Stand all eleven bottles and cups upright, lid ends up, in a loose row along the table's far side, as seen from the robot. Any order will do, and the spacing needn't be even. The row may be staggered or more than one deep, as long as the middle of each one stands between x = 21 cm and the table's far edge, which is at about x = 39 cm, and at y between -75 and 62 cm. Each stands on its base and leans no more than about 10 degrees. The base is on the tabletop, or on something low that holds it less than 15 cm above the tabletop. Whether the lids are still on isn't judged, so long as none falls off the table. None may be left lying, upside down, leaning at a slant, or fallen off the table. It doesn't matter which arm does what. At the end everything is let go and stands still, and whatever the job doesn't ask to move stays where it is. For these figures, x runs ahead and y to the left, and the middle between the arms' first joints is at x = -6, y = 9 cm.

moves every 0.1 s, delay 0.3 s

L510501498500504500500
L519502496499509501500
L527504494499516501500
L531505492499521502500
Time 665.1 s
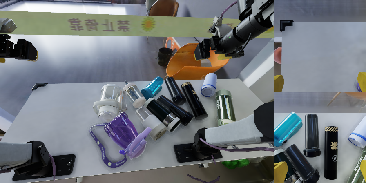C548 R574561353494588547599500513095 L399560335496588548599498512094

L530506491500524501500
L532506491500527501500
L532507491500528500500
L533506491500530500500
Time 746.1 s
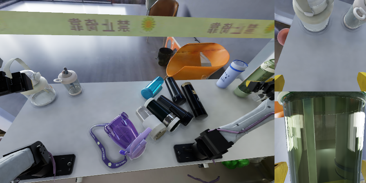C548 R674604372474528592404500473094 L395577312479587544590500544093

R500494499503499501500
R500494498503499501500
R500494498
R500494498
R500494499
R500494499
R500495499
R500495499
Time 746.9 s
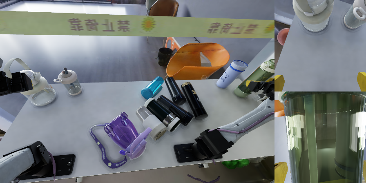C548 R674604372473527592404500472094 L395577312479587544590500544093

R500496499
R500496499
R500496499
R500496500
R500496500
R500496499
R501496499
R500496499
R500496499
R500496499
R500496499
R500496499
R500496499
R500496499
R500496500
R500496499
R500497500
R500497499
R503498493500500501500
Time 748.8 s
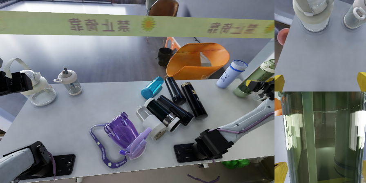C548 R674603372473526593404500472094 L395577312479587544590500544093

R505499486499501501500
R509495475
R511494466
R510491461500501499500
R504491459500500498500
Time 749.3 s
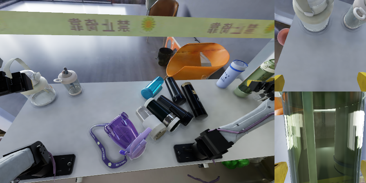C548 R675602370473527593404500472094 L395577312479587544590500544093

R493493463501497492500
R486496468501495486500
R479500473501493481500
R476498476501492477500
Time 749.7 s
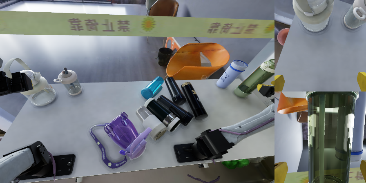C548 R680599358477528593404506474094 L395577312479587544590500544093

R475490478501491472500
R476484479501490468500
R474485481500489468500
R473490482500489469500
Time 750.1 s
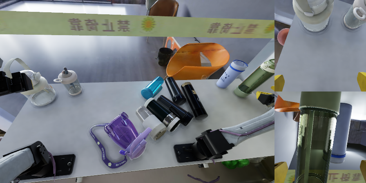C548 R674603351475530592408521468094 L395577312479587544590500544093

R470495484499488471500
R469497484499488471500
R470497486499486470500
R469497488500485469500
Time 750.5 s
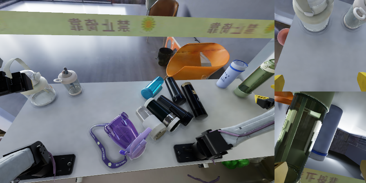C548 R665601346474536590420544460094 L395577312479587544590500544093

R469497490500484469500
R466499491500484470500
R465498493499483471500
R464498495499482471500
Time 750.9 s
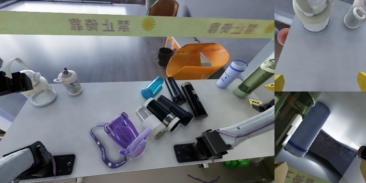C548 R656602343473542587438561451094 L395577312479587544590500544093

R464498497500480472500
R464499496500480473500
R464499495500480474500
R463499494500480474500
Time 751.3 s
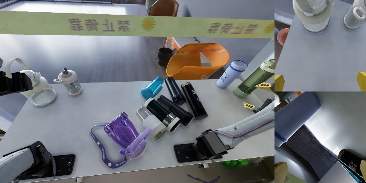C548 R643603341470550582466574442094 L395577312479587544590500544093

R464498494500480474500
R466498493501480474500
R467499493501479475500
R468499492501479476500
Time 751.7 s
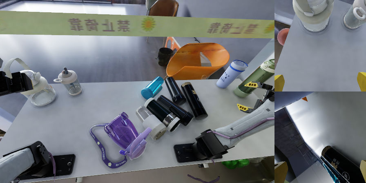C548 R632603340467556576494579439094 L395577312479587544590500544093

R468499491501479476491
R469499490501479476491
R470499489501479476494
R471499489502479476500
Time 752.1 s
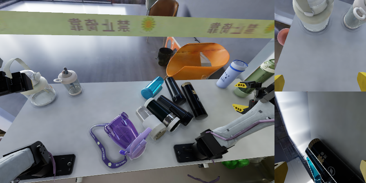C548 R623603339465561571518579441091 L395577312479587544590500544093

R472500488502479477500
R473500488502479477500
R474500488502479477500
R475500487502479477500
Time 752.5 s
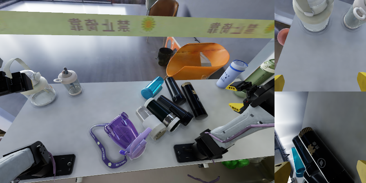C548 R614602337466567566545573449086 L395577312479587544590500544093

R476501486502479478500
R477502486502479478500
R477504485502479479500
R477504485502479479500
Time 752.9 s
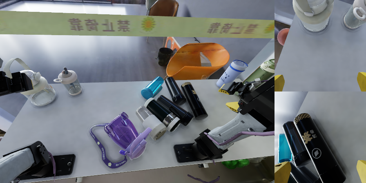C548 R607602334468572562568563463086 L395577312479587544590500544093

R478505485502479479500
R479505486502480479500
R486505489501485484500
R488505490501486486500
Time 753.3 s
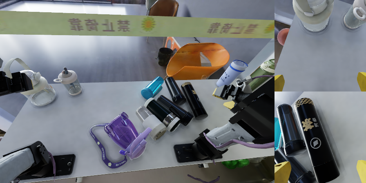C548 R600602331471576558585548480086 L395577312479587544590500544093

R490506491500487487500
R488507491500487487500
R491505493500490489500
R494506495500492491500
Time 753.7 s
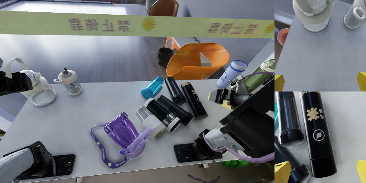C548 R595603329474578556593536493086 L395577312479587544590500544093

R494507496500493492500
R493509496500493492500
R493508497501493492500
R496506498500495493500
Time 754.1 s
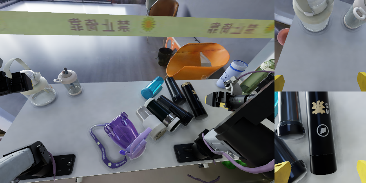C548 R593605328475580555596529502086 L395577312479587544590500544093

R499504498500497495500
R500503498500498496500
R500502497499499497500
R499502497499499497500
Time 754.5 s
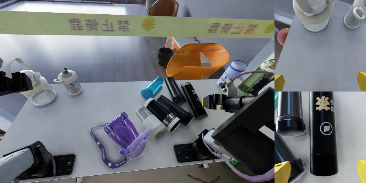C548 R591606328476581554597524507086 L395577312479587544590500544093

R499501497
R499501497
R499501497
R499502497
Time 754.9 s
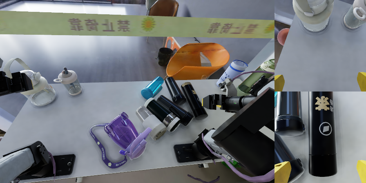C548 R591607328477581554597523507086 L395577312479587544590500544093

R499502497
R499502497
R499502497
R499502497
R499501497
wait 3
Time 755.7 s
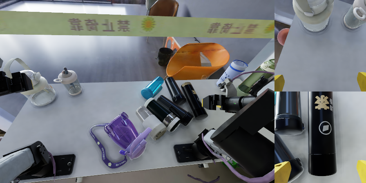C548 R591607327478581554597521507086 L395577312479587544590500544093

hold
R494512507
R490524515
R490530519
R496530524501504499500
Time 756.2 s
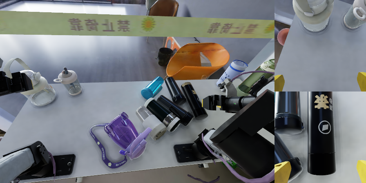C548 R591608327478582553598520509086 L395577312479587544590500544093

R501529529502506498500
R504522526503506498500
R507517524503507498500
R508514523504507498500
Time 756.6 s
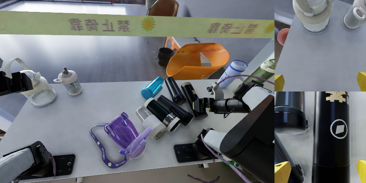C548 R584620332474583550597523513086 L395577312479587544590500544093

R505513521503505499500
R504512518503504499500
R505507516503504499500
R505505514503504499500
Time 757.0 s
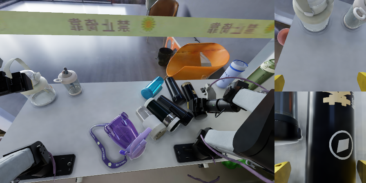C548 R583626336476583550597522511086 L395577312479587544590500544093

R505502510502504499460
R505501507502503500460
R504500505501503500460
R503500505501502500460
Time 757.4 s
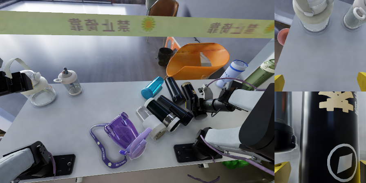C548 R584628339477583552597521510067 L395577312479587544590500544093

R503500505501502500460
R503500505501502500460
R505476506503502500490
R507453506505502500490
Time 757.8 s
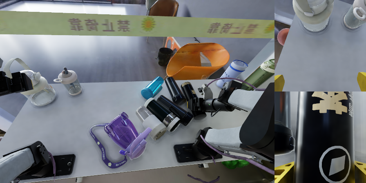C548 R584628339478583552597520509064 L395577312479587544590500544093

R512444510504498494490
R516442516504493487490
R518457515500489482490
R518472510496486480490
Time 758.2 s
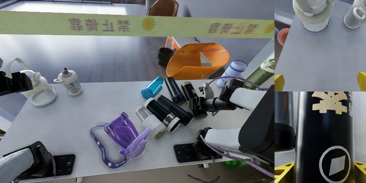C548 R584621339478583551598520509064 L395577312479587544590500544093

R518481508494485480490
R520482509494485479490
R523479512495484477490
R524477515496484477490
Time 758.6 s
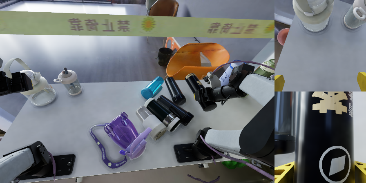C548 R590612342488589544598502521064 L395577312479587544590500544093

R526477515496484477490
R527477515495484477490
R527477514494484476490
R528476515494484476490
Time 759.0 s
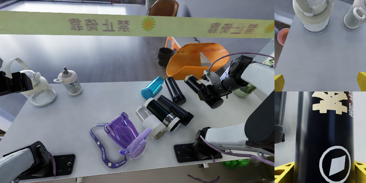C548 R595609344499593536593488535064 L395577312479587544590500544093

R530475515493485476490
R531474515493486476490
R533472515492486476490
R533472515492487476490
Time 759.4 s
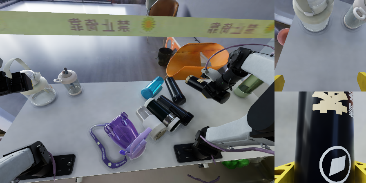C548 R601605347513595527582475552064 L395577312479587544590500544093

R534472514491487475490
R534472514490488475490
R534471513489488475490
R535470514489488475490
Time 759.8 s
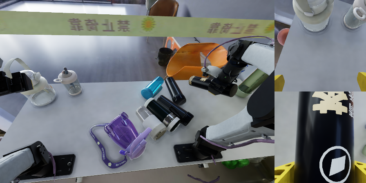C548 R609600351529594520567466566064 L395577312479587544590500544093

R534470513488488475490
R533470512487489475490
R532470512486489476490
R531470512486490476490
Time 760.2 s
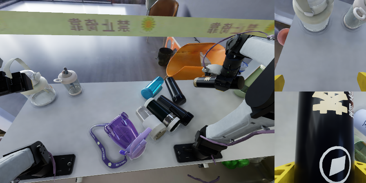C548 R617596354545589512551464578064 L395577312479587544590500544093

R530470512485490476490
R529470511484490475490
R527470512483490475490
R526469512482491475490
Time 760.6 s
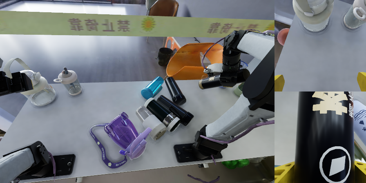C548 R623592358558581506534469589064 L395577312479587544590500544093

R525469513484493476490
R522470511486494478490
R520472508488496480490
R517474506492497484490
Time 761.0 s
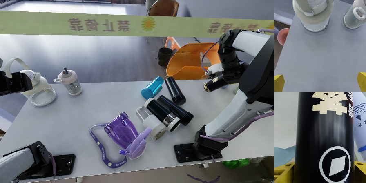C548 R628590361571571499519483597064 L395577312479587544590500544093

R515478507493498485490
R514481507494498485490
R514483509493498484490
R513483507495499485490
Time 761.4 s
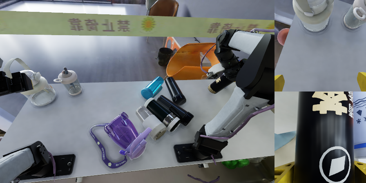C548 R631588363577564496511493599064 L395577312479587544590500544093

R512483504496501487490
R510483501498502489490
R509483500499502490490
R508483500500502491490
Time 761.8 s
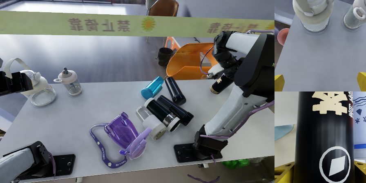C548 R632588365581559495507498600064 L395577312479587544590500544093

R508483501500502491490
R508483500500502492490
R508483500500502492490
R508483500500502492490
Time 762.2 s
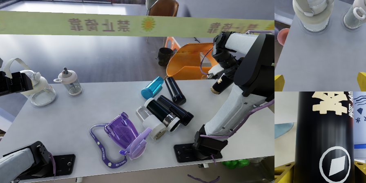C548 R633588365581558494507499600064 L395577312479587544590500544093

R508483500500502492490
R508483500500502492490
R507484500501502492490
R506486500501502493490
R504491500500501495490
R503493500500501497490
R502494500
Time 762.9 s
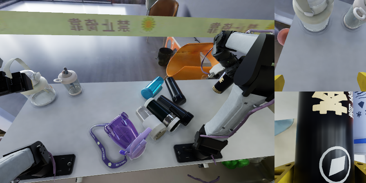C548 R634586365584554494508499600064 L395577312479587544590500544093

R502495501
R502496500
R502497500
R502496499
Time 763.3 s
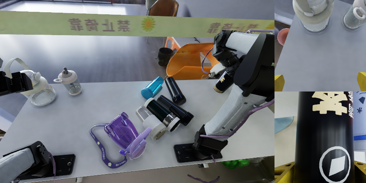C548 R634585365584553494508499600064 L395577312479587544590500544093

R502496499
R502496499
R502496499
R502496499
R501497500
R501497500
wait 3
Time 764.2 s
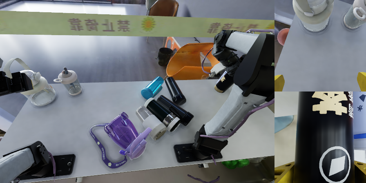C548 R634584365585552493509499600064 L395577312479587544590500544093

hold
R499511499499500502490
R499520499498499503490
R498527499498499503490
R498532498498499503490
R498530499499499503490
R499526500500499503490
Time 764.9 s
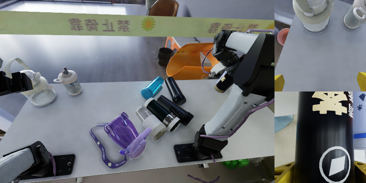C548 R634586365585552493509499600064 L395577312479587544590500544093

R498523501500499504490
R497524500499499505490
R497522499499499505532
R497519498499499505532
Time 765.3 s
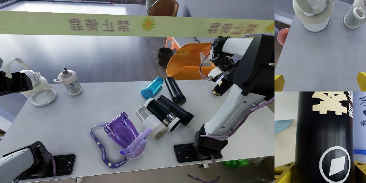C548 R634592365585552492509501600064 L395577312479587544590500544093

R497515498500499505527
R496515497498499505500
R496516496498499505500
R496516495497499505500
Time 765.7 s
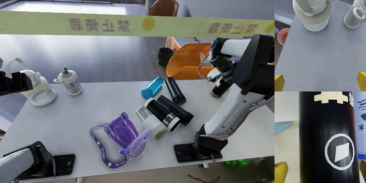C548 R635593366585552493509500600094 L395577312479587544590500544093

R496516495497499506500
R483512495497499507500
R471507496496499508500
R457498496498500509500
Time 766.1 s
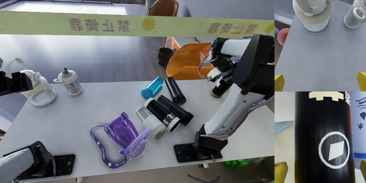C548 R635593366585552493509499600094 L395577312479587544590500544093

R449490495500502509500
R455501488504507514500
R463514480506511518500
R470527476508514522500
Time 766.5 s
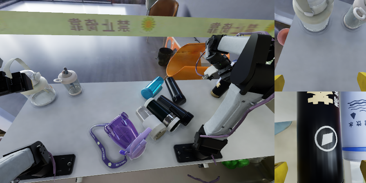C548 R625588369585553497506496600094 L395577312479587544590500544093

R471530477510515524500
R470528479513516524500
R468526480514517525500
R465525479515518525500
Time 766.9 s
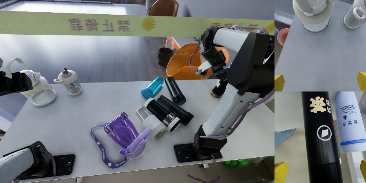C548 R617588367579562496516487598094 L395577312479587544590500544093

R463525479514518525500
R460525479513518525500
R459524480512519526500
R457523480512519526500
